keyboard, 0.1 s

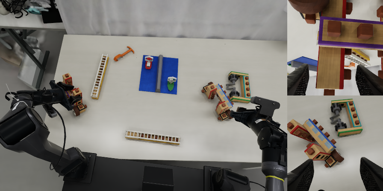R 415 720 242, 18 77 62, 96 0 -28, 62. L -299 834 366, 55 71 43, -63 2 78, 63. Camera 950, 2 92 39, 100 -2 0

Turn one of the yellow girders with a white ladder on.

L> a8 r10 s1 i1 j1
